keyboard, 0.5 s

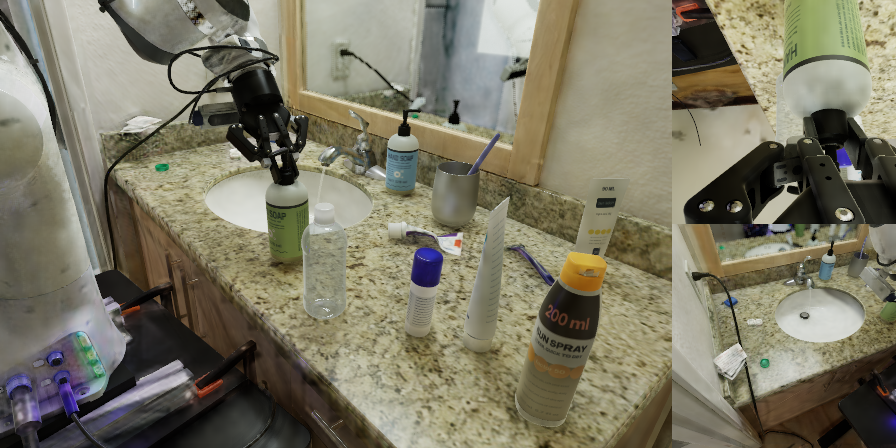R -77 246 663, 35 72 -60, 86 -1 50, 26. Camera 400, 0 45 89, 100 -1 0

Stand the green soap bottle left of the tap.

> r13 x26
